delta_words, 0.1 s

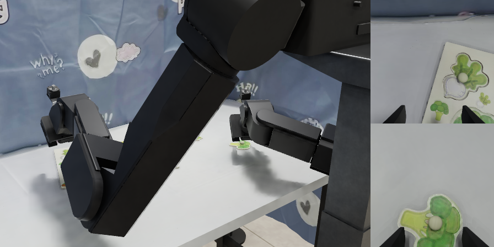R 165 478 1100, -8 71 70, 99 0 12, 47. L -322 432 977, -43 71 56, 80 1 60, 47. Camera 510, 0 37 93, 100 0 0

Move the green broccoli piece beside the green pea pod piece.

R left 1 down 1 away 11 tipaway 0 open 1 L right 0 open 1
